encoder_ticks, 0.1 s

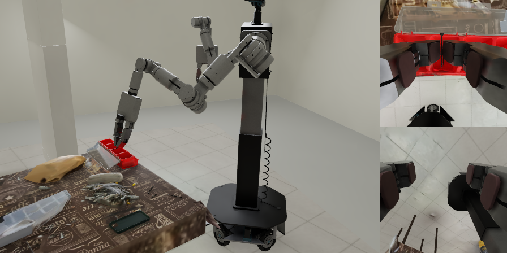R joints 154 -107 -62 -99 120 -143 -143, 353 -442 203, 0 2 -100, -100 3 0, 101. L joints -132 -69 133 -85 -22 102 -81, 668 534 86, 23 25 -94, 71 -70 -1, 16. Torso joints 338. Base. Head 53 44. Camera -59 2255 864, 18 -92 -34, -98 -19 0
3801,834,1344,920,3417,421,421,101,547,1262,3563,1075,1799,3206,1122,16,338,0,0,2048,2654,2548

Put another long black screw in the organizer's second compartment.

3801,834,1344,920,3417,421,421,101,544,1255,3579,1073,1799,3209,1104,16,338,0,0,2048,2654,2548
